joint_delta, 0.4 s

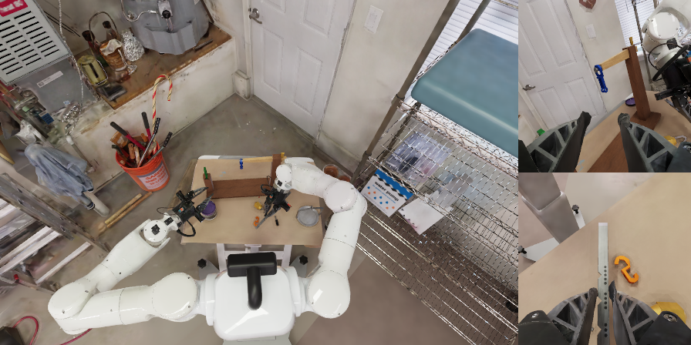R joints 10 -66 -45 -72 48 -24 65, 380 -74 67, -41 33 -85, 69 73 -5, 11. L joints 2 6 27 -126 -53 -17 -6, 407 176 247, 71 -69 -15, -70 -66 -29, 33. Camera -99 3 1283, 50 -3 -86, -3 -100 2

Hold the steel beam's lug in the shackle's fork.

R514528517499629615550489 L530476542502715388626501
